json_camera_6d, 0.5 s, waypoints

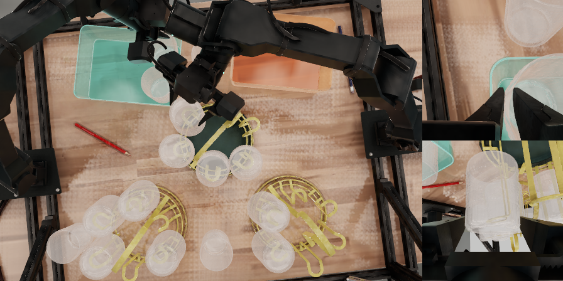R -50 -63 635, -42 67 61, 80 59 -9, 71. L -112 -259 725, 52 11 85, -12 99 -5, 7. Camera 799, 1 -4 -100
{"right": {"position": [-0.050, -0.063, 0.635], "rotation": [0.420, -0.455, 0.785, 0.804, 0.588, -0.089], "gripper": 0.071}, "left": {"position": [-0.112, -0.259, 0.725], "rotation": [0.847, 0.076, -0.527, -0.120, 0.991, -0.050], "gripper": 0.007}}

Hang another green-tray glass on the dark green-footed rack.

{"right": {"position": [-0.050, -0.063, 0.636], "rotation": [0.428, -0.455, 0.781, 0.803, 0.589, -0.097], "gripper": 0.059}, "left": {"position": [-0.112, -0.259, 0.724], "rotation": [0.846, 0.077, -0.527, -0.121, 0.991, -0.049], "gripper": 0.000}}
